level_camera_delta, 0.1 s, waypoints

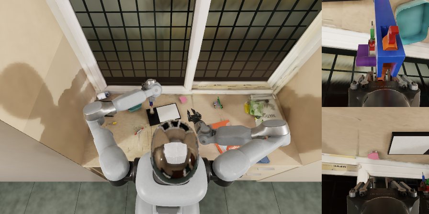R 187 1144 640, -21 47 86, -97 1 -24, 28. L -125 1071 828, -20 70 68, -97 -6 -23, 35. Camera 1309, -2 86 50, 100 2 0

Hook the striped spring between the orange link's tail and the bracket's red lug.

R501500500499499499499 L516445442500500500499
